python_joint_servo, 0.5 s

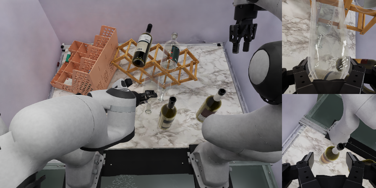R joints -22 -9 16 -110 -6 62 96, 328 -366 418, -65 -5 -76, -40 87 29, 59. L joints -19 -30 -44 -169 -144 155 13, 242 -17 180, 37 -69 -62, 5 -65 76, 60. Camera -165 40 935, 50 -2 -87, -2 -100 1
right.servo_j([-0.384, -0.154, 0.274, -1.925, -0.102, 1.079, 1.681])
right.gripper.move(0.059)
left.servo_j([-0.334, -0.520, -0.761, -2.955, -2.515, 2.703, 0.220])
left.gripper.move(0.060)

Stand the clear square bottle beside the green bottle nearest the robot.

right.servo_j([-0.363, -0.295, 0.231, -1.996, -0.019, 1.185, 1.440])
right.gripper.move(0.052)
left.servo_j([-0.587, -0.534, -0.445, -2.949, -2.156, 2.742, -0.410])
left.gripper.move(0.021)
